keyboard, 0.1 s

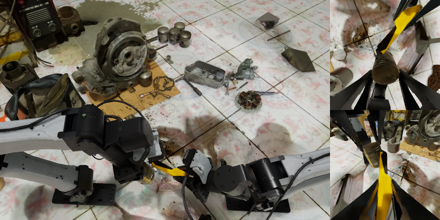R 43 648 237, -82 45 35, 41 3 91, 27. L -76 620 246, 29 95 6, 29 -3 -96, 57. Camera 801, 0 81 58, 100 0 0

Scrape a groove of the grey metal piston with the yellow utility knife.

R> x27 L> k1 q3 x41
